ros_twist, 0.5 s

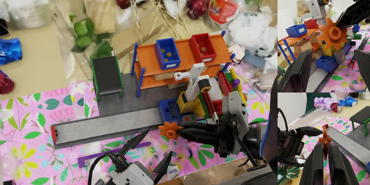R 179 2 153, 45 88 -18, 79 -48 -38, 5. L 171 53 127, 55 -84 5, -80 -54 -27, 57. Camera 20 194 715, 40 -21 -89, -28 -95 10

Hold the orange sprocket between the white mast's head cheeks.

right_twist: {linear: {x: -0.008, y: -0.005, z: 0.016}, angular: {x: 0.20, y: -0.11, z: 0.23}}
right_gripper: {position: 0.000}
left_twist: {linear: {x: -0.001, y: 0.001, z: 0.001}, angular: {x: 0.00, y: 0.00, z: 0.00}}
left_gripper: {position: 0.058}
